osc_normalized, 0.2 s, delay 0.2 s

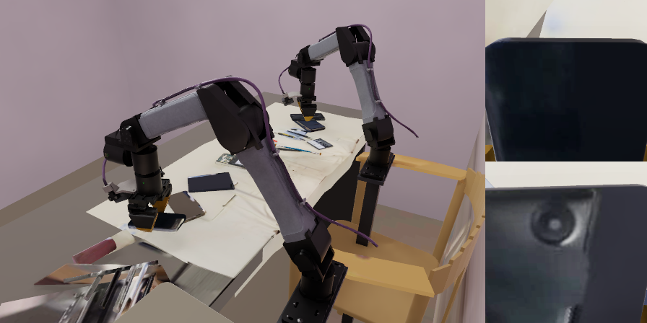R 336 -531 44, 0 0 -100, 51 -86 -1, 70. L 411 316 46, 0 1 -100, 32 -95 -1, 66. Camera -134 864 600, 42 -77 -47, -88 -48 0

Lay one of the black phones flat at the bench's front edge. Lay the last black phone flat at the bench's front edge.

[-0.002, 0.013, -0.003, 0.001, 0.001, -0.009, -0.05, -0.005, -0.003, 0.001, -0.002, 0.002, -0.006, 0.03]
